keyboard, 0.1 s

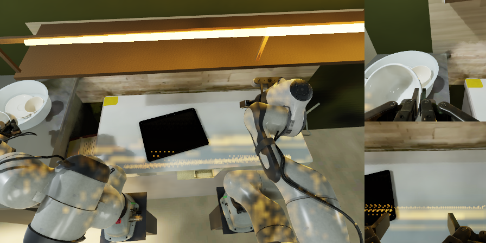R 325 748 544, -4 88 48, 100 2 6, 88. L -748 726 441, -22 43 88, 98 12 19, 6. Camera 1152, 0 85 52, 100 0 0

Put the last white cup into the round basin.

L> a9 f2 w10 k3 x6
